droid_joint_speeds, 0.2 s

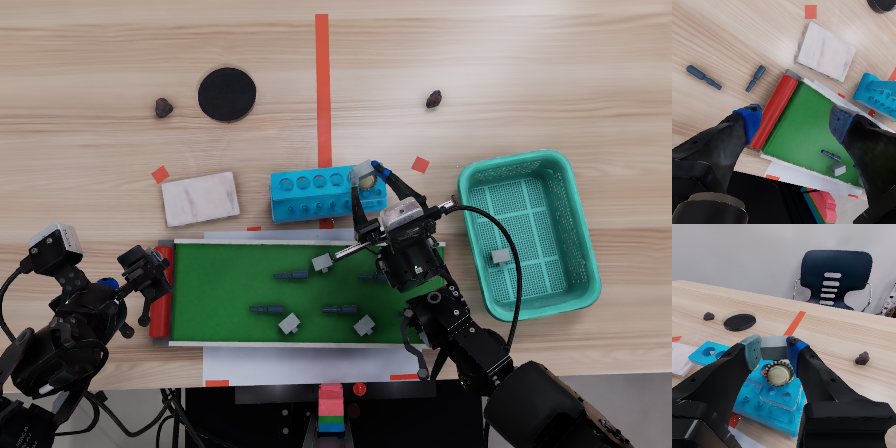R joints 10 21 -52 63 31 -11 33, 344 -49 120, 92 40 -7, 40 -92 0, 23. L joints 23 -58 11 112 -89 39 24, 231 235 118, 48 -8 -88, 43 -84 32, 61. Camera 159 3 856, 16 -2 -99, -3 -100 1

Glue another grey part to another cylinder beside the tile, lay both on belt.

[0.00, 0.00, 0.00, 0.00, 0.00, 0.00, 0.00, 0.86, -0.26, 0.45, -0.20, -0.30, 0.10, 0.37, 0.42, 0.32]
